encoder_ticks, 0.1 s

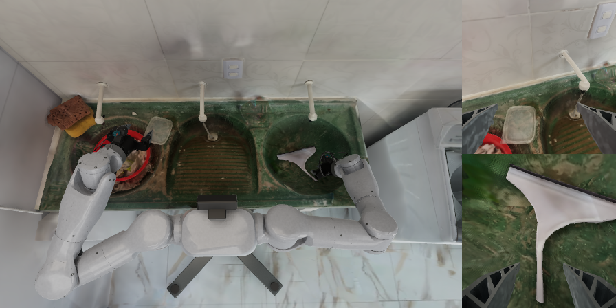R joints -22 7 -13 -88 52 19 45, 293 -463 -25, 24 31 -92, 60 -80 -11, 42. L joints 1 27 -28 -138 -118 51 11, 353 288 341, 79 -24 -56, -29 -96 0, 83. Camera -31 -30 1205, 32 -1 -95, -2 -100 1
1793,2124,1903,1049,2635,2261,2556,42,2061,2355,1725,480,709,2634,2172,83

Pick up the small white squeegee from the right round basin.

1779,2086,1885,1077,2636,2252,2544,42,2061,2355,1725,480,709,2634,2172,83
